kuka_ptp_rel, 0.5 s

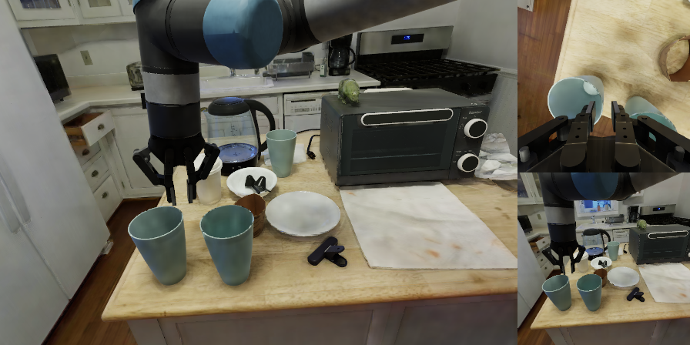R joints -166 -52 66 -108 -84 33, 694 336 169, 4 12 -99, -32 -94 -13, 21. Camera 302 466 409, 70 -53 -48, -63 -77 -6

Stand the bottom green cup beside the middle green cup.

PTP_REL {A1 -0.27, A2 -0.03, A3 -0.39, A4 0.73, A5 0.05, A6 0.80}
GRIP(21.0)
